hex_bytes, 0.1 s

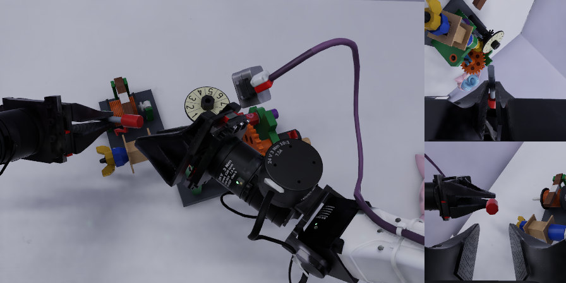R -47 491 265, -78 1 63, 48 64 60, 37. L -125 503 297, 46 64 61, -4 -67 74, 7. Camera 706, 5 88 47, 100 -5 0

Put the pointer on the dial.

80080080080080080092B800800800800800800FFF
